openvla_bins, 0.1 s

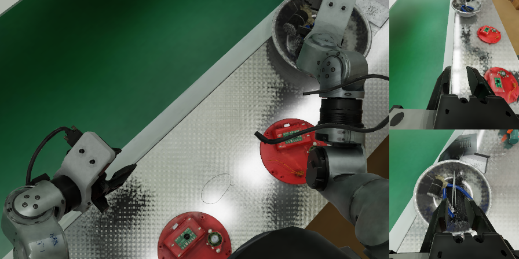R 238 -173 758, 30 -39 87, 92 37 -15, 29. L -110 49 630, 57 -33 76, 71 67 -24, 29. Camera 729, 0 -32 -95

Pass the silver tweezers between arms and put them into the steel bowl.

128 128 128 128 128 128 92 128 128 128 128 128 128 91
